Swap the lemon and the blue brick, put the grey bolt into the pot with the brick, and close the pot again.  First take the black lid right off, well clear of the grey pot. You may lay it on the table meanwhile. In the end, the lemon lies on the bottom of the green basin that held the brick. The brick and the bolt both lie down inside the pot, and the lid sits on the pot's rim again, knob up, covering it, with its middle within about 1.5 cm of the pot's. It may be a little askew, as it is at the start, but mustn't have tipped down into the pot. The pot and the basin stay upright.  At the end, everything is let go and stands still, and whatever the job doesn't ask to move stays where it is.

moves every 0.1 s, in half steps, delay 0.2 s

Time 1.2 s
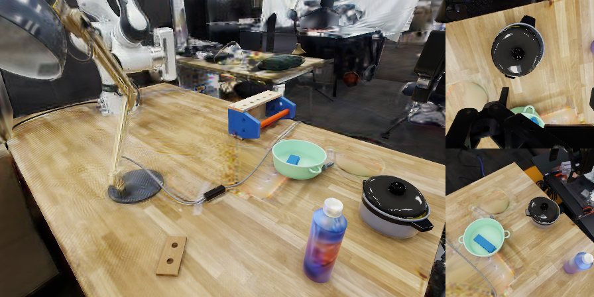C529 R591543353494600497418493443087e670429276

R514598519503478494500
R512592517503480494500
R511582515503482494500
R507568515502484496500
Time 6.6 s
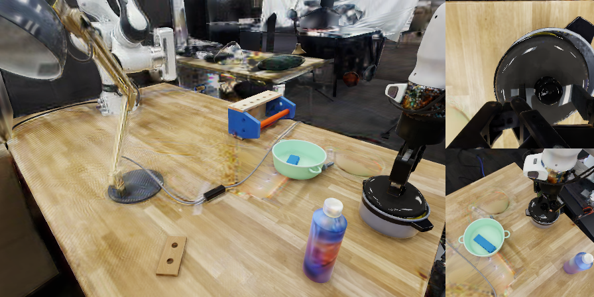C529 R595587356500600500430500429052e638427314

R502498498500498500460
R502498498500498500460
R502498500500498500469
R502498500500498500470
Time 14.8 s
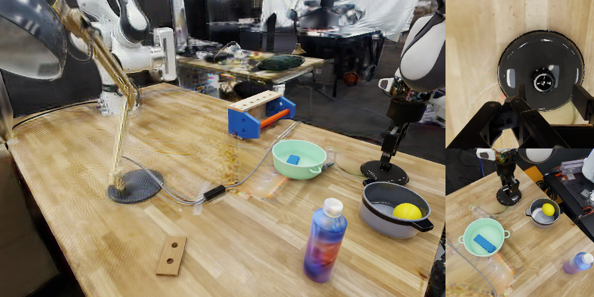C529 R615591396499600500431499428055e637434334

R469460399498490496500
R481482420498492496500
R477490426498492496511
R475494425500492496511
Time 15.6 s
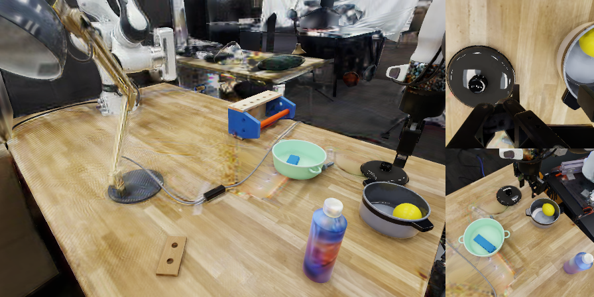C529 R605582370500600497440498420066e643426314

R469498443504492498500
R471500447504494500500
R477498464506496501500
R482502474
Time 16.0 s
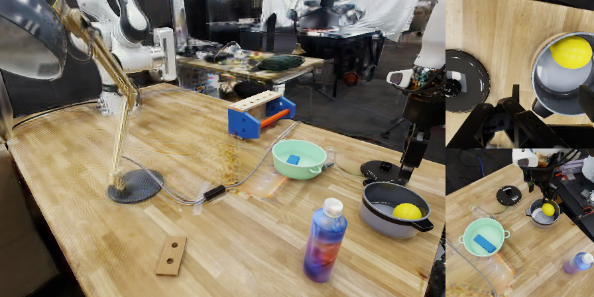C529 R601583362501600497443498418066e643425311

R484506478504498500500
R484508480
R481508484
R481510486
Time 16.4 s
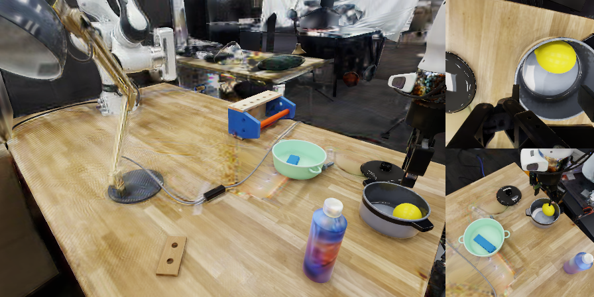C529 R600583357501600498446499416066e643425309

R481510486504500500500
R483512486
R483512486
R485510493
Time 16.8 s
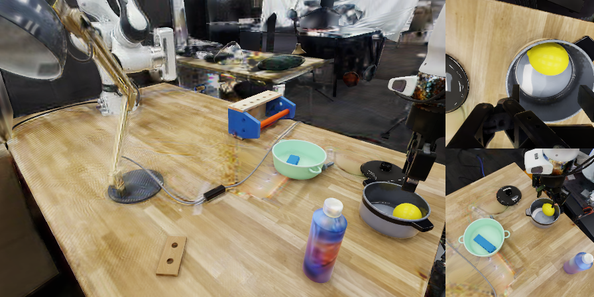C529 R598584355501600498446499416066e643425308

R486510497
R488508501
R490508503
R490508503
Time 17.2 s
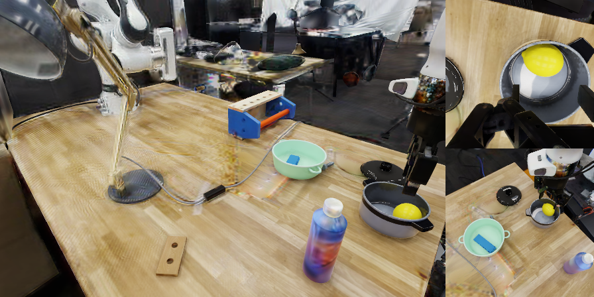C529 R598584354501600499447499416066e642425308

R490508503
R492508501
R494508501
R498506504
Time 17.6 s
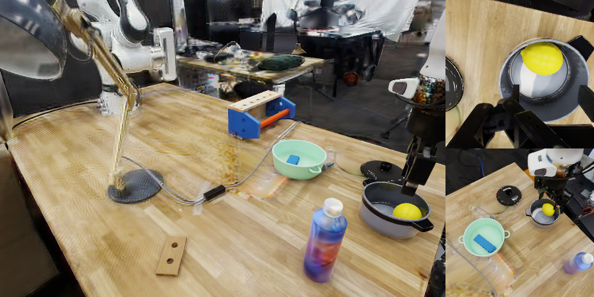C529 R597584353500600500446500416066e642425309

R499502506
R499500506
R499498508
R499498506
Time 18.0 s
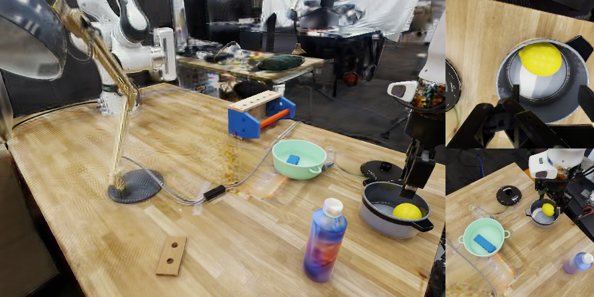C529 R597585353501600500446500416066e641425309

R500498504
hold
hold
hold
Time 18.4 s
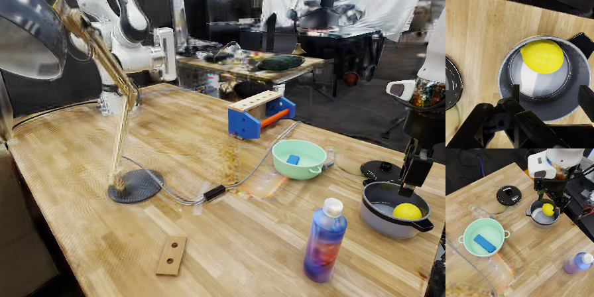C529 R596585354500600500446500416066e640426310

hold
R502522498498502500500
R502542498498506500500
R500564500
R498574502
R498564502
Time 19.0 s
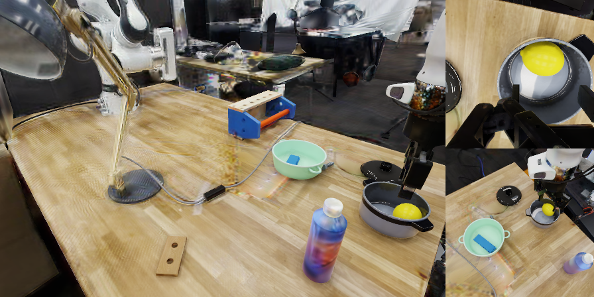C529 R597589353501600499444500417066e636427315

R500558504
R501548506
R503540506
R504534504
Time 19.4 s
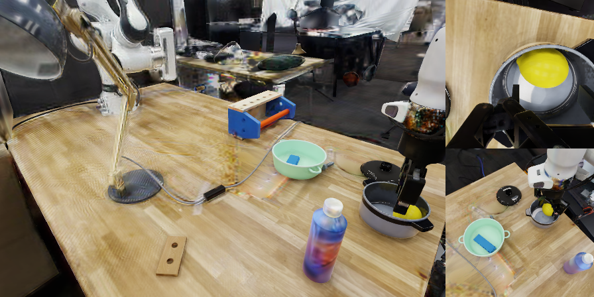C529 R597597353501600498444499417066e630431322

R506526503
R508518499
R512514499
R512510499
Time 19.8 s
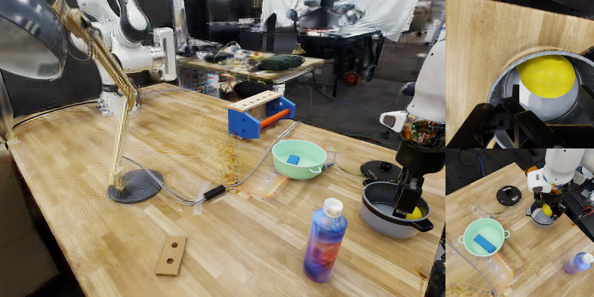C529 R598601352501600498444499417066e626434327

R514506497
R514504495
R514502497
R512500497
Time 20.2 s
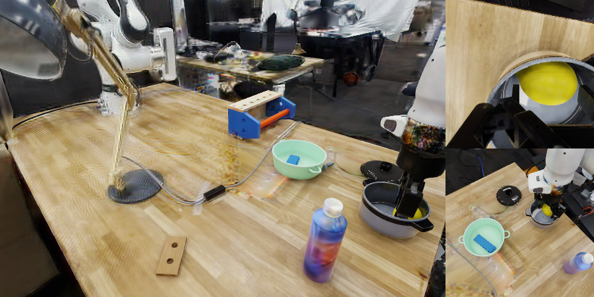C529 R598603352501600498444499417066e625435328

R512498499
R510496501
R510496501
R510496501
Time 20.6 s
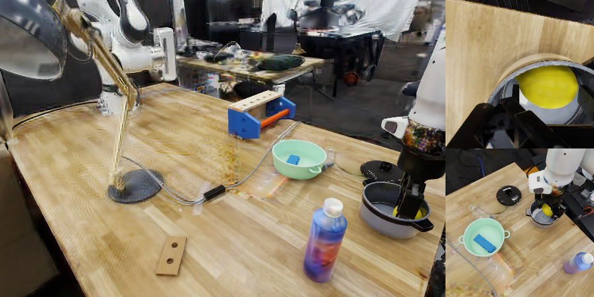C529 R599603352501600498444499417066e624435329

R508496499
R504496496
R502496498
R500496498
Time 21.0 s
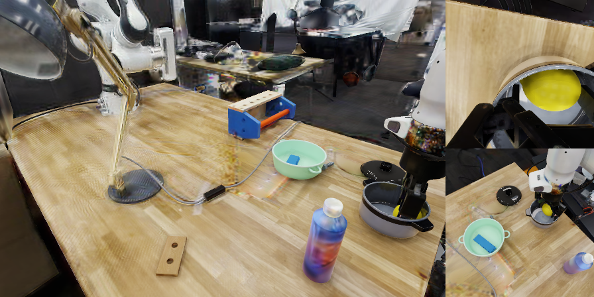C529 R600603352501600499443499418066e624435329

R500496500
R498496502
R500496502
R500496502
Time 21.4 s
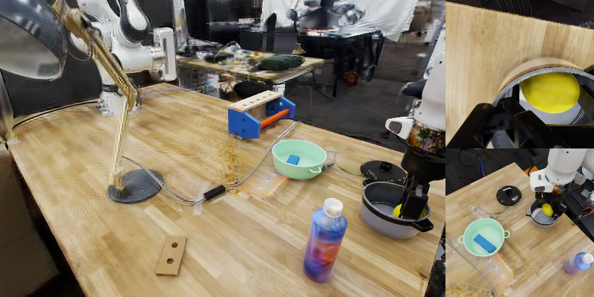C529 R600603352500600499443500418066e624435328

hold
hold
hold
hold
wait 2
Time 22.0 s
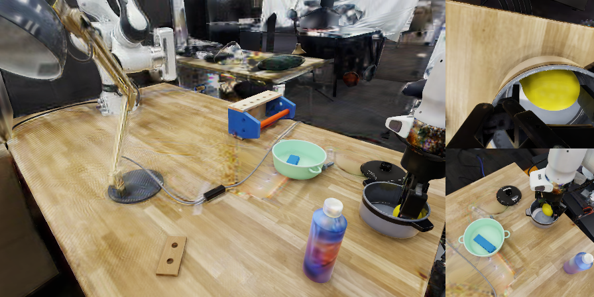C529 R600603352500600499443500418066e624435328

R500500498500500500460
R500500500500500500460
R500500500500500500460
R500502498500500500460
R500502500500500500460
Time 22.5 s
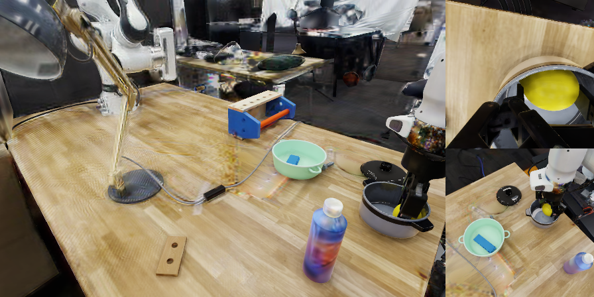C529 R600602352500600500443500418057e625435328

R500502500500500500460
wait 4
R496474502
R489444505
R485402511
R483368512500498500490
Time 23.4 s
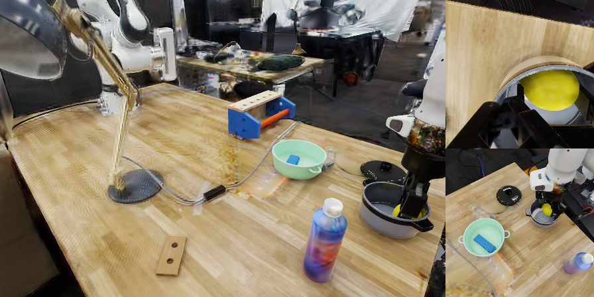C529 R599600352500600499444500417057e629432323

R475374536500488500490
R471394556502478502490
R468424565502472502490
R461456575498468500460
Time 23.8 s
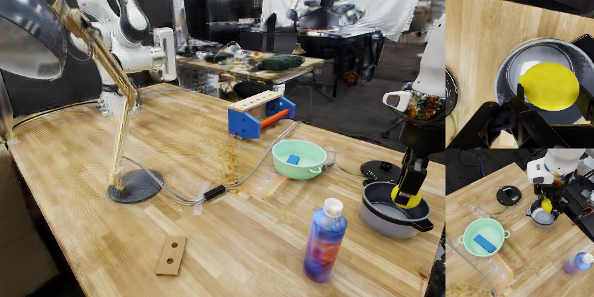C529 R595586356500600500447500415051e637427314

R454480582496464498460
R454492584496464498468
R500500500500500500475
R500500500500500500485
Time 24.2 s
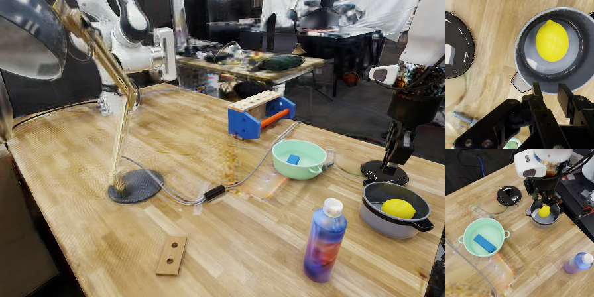C529 R590579365499600501460501408015e641425310

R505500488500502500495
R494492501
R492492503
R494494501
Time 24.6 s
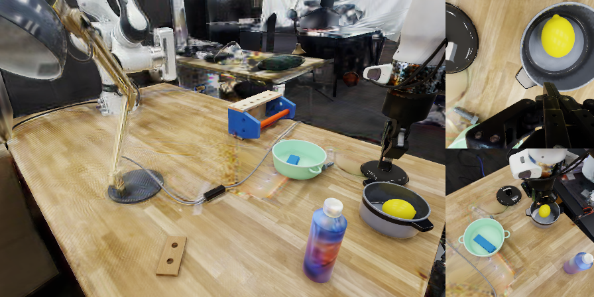C529 R591580365500600500459500409000e641426311

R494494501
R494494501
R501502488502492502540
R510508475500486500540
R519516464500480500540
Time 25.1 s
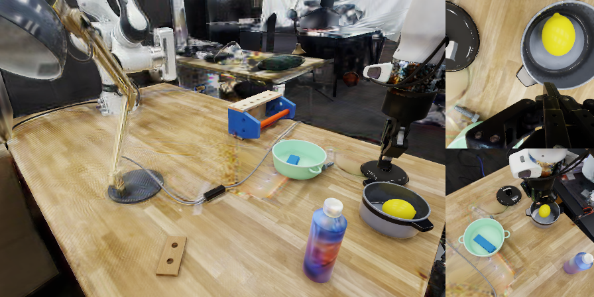C529 R590579365499600501460501408008e641426311

R524520458500476500540
R528526456500476500540
R530530455500476500531
R527544466500482502522
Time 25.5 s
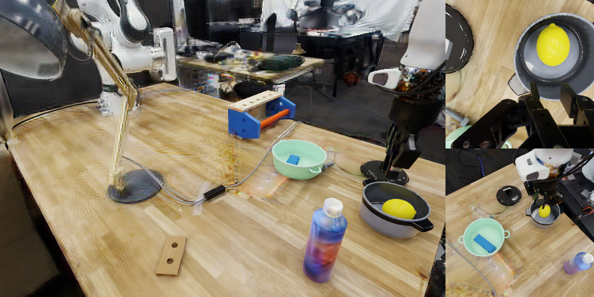C529 R593582360500600501468501405039e641426310

R522558476500486502513
R513552487500492502500
R507560495
R500560500
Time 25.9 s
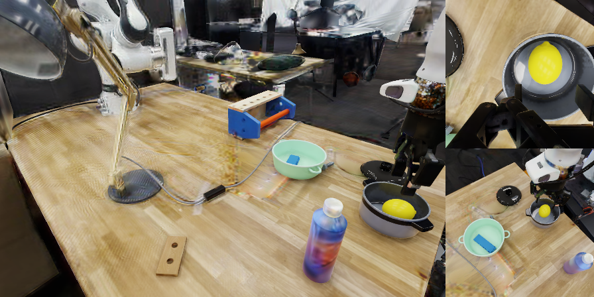C529 R597588355499600502475501403061e638427313

R500562504
R499554506
R499550508
R497544510
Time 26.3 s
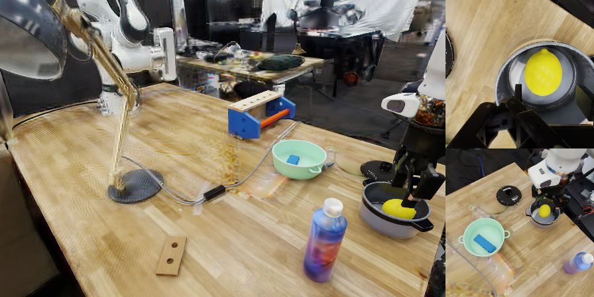C529 R598593354499600502475501403061e634429318

R497540512
R497538512
R497536512
R497532510
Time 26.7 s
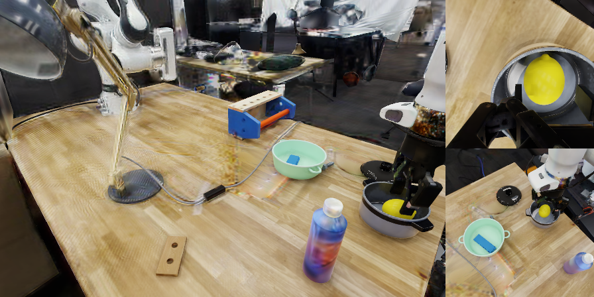C529 R598597354499600501475501403061e630431323

R499528508
R501526508
R501522508
R499520510
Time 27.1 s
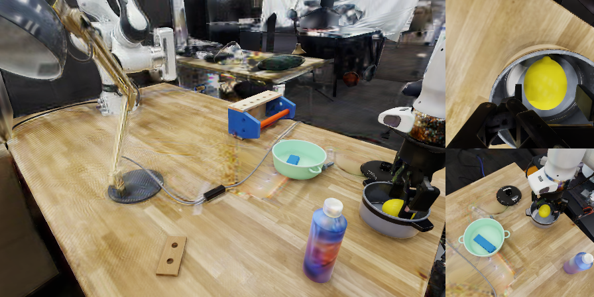C529 R598599354499600501475501403061e627433325

R499516510
R497516510
R497514510
R497514510
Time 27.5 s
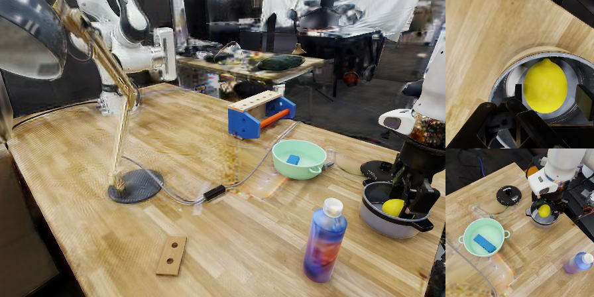C529 R598600354499600501475501403061e627433326

R499514510
R499512506
R500508504
hold
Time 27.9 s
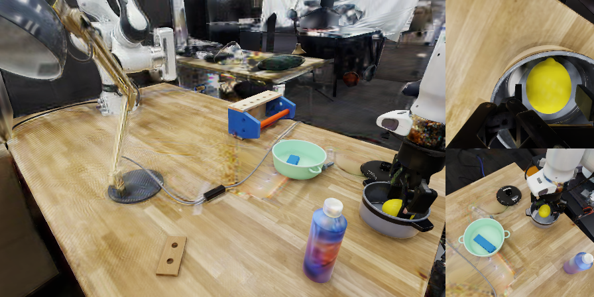C529 R598601355499600501476501403061e626434327

hold
R500496500
R500494500
R502494498
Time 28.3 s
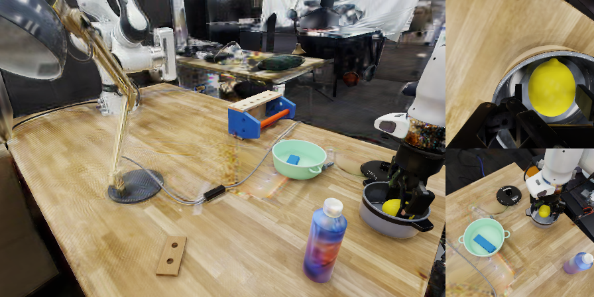C529 R598602355499600501476501403061e625435329

R502494498
R502494498
R502494498
R502494498
R502494498
R502496498
R502496498
R504498496
R504498496
hold
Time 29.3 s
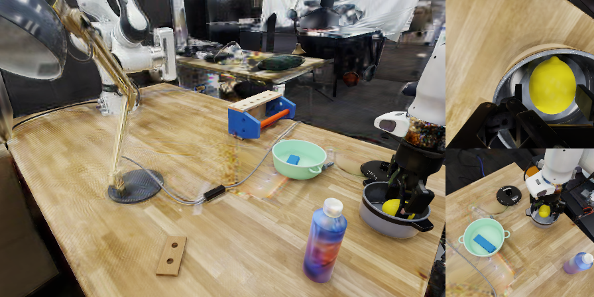C529 R598602355499600501476501403061e625435328

hold
hold
hold
hold
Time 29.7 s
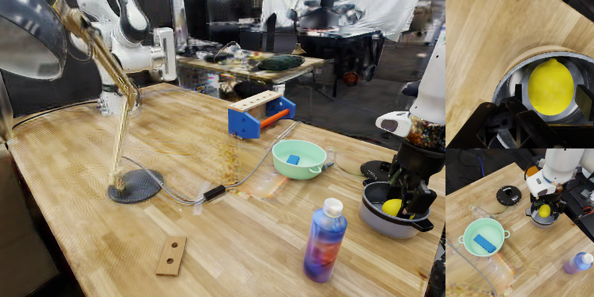C529 R598601355499600501476501403060e625434328

R504506498496502498492
R509510495494506495492
R509510495494506495494
R504510496496506498500
R502508498498506498460
R500508500498506498460
